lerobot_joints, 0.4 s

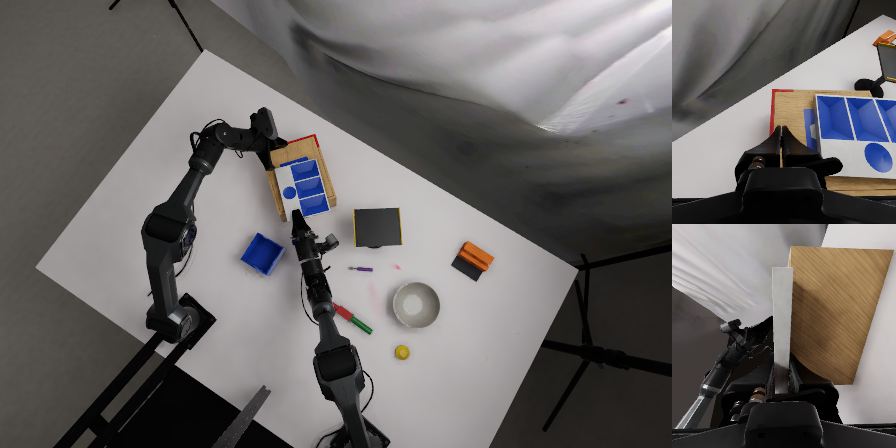R joints 48 141 -83 1 -54 89, 417 185 113, 66 75 0, 0 1 -100, 15. L joints 21 132 -112 -42 56 73, 560 328 147, 53 -44 -72, -64 -77 -1, 0. Camera 276 -30 1187, 16 10 -98, 54 -84 0
{"right_j1.pos": 48.2, "right_j2.pos": 141.1, "right_j3.pos": -82.7, "right_j4.pos": 1.0, "right_j5.pos": -54.0, "right_j6.pos": 88.7, "right_grip.pos": 15, "left_j1.pos": 21.2, "left_j2.pos": 132.4, "left_j3.pos": -112.2, "left_j4.pos": -41.9, "left_j5.pos": 55.8, "left_j6.pos": 72.9, "left_grip.pos": 0}

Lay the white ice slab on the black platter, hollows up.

{"right_j1.pos": 47.8, "right_j2.pos": 137.0, "right_j3.pos": -78.4, "right_j4.pos": 1.2, "right_j5.pos": -53.9, "right_j6.pos": 88.5, "right_grip.pos": 0, "left_j1.pos": 21.2, "left_j2.pos": 132.4, "left_j3.pos": -112.2, "left_j4.pos": -41.9, "left_j5.pos": 55.8, "left_j6.pos": 72.8, "left_grip.pos": 0}
